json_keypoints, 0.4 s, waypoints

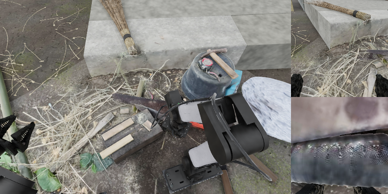R 193 -224 15, 17 -6 -98, -72 -68 -9, 34. L 287 294 247, 75 -65 -17, -65 -76 6, 81. Camera -100 7 795, 53 -18 -83, -32 -95 0
{"right": {"points": [172.2, -217.5, 133.5, 212.3, -205.8, 17.7, 173.0, -242.8, 13.1]}, "left": {"points": [197.4, 371.0, 267.0, 254.4, 255.3, 250.0, 319.2, 331.8, 243.6]}}

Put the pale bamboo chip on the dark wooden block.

{"right": {"points": [175.0, -205.9, 136.6, 212.4, -203.4, 20.0, 168.3, -223.2, 15.6]}, "left": {"points": [197.4, 371.0, 267.0, 254.0, 254.9, 250.0, 319.6, 332.1, 243.6]}}
